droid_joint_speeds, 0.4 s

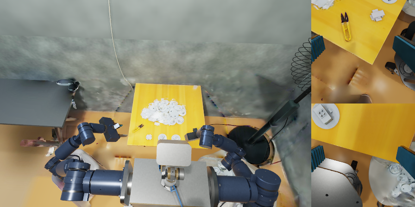R joints 143 -91 30 106 42 -119 -117, 362 -186 134, 22 7 -97, 26 -96 -1, 84. L joints -99 -49 118 -140 -49 77 4, 385 297 166, 33 -56 -76, -87 -50 -1, 80. Camera -151 49 1312, 56 3 -83, 5 -100 0

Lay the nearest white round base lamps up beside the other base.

done
